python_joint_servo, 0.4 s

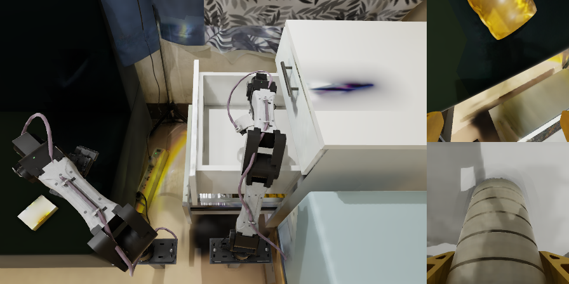R joints -8 119 109 -73 15 -113, 419 -260 391, 9 -26 -96, 97 25 2, 62. L joints 51 71 74 -76 14 -20, 183 329 472, 36 9 -93, 88 -36 31, 94. Camera -149 -45 1164, 55 -3 -84, -1 -100 2
right.servo_j([-0.134, 2.073, 1.899, -1.274, 0.261, -1.972])
right.gripper.move(0.062)
left.servo_j([0.897, 1.231, 1.287, -1.322, 0.237, -0.355])
left.gripper.move(0.094)

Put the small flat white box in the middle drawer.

right.servo_j([-0.139, 2.078, 1.860, -1.264, 0.263, -1.986])
right.gripper.move(0.058)
left.servo_j([0.942, 1.508, 1.508, -1.366, -0.101, -0.931])
